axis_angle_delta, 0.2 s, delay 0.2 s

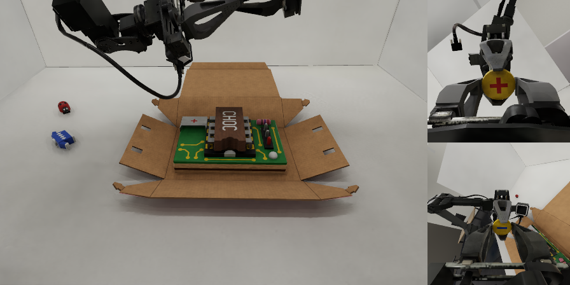R 336 -23 271, 4 95 -30, 57 -27 -78, 43. L 336 -12 266, -5 -96 28, -81 -13 -57, 42. Camera -110 -3 320, 80 2 -60, 2 -100 -1

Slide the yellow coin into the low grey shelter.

right position: 0.1 -0.1 0.5; rotation: 0.24 -0.91 -0.33 1.7; gripper: 6.7
left position: 0.1 0.4 -0.5; rotation: 0.01 0.59 0.81 1.3; gripper: 2.3
